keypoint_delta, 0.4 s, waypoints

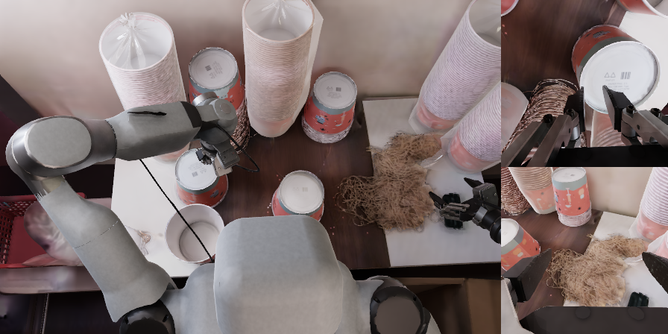R 472 1043 360, -33 59 74, 92 3 38, 100. L -121 1138 471, -11 99 13, -89 -5 -45, 21. Camera 1333, -1 93 37, 100 1 0

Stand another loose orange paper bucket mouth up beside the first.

L496500519499500505503496517
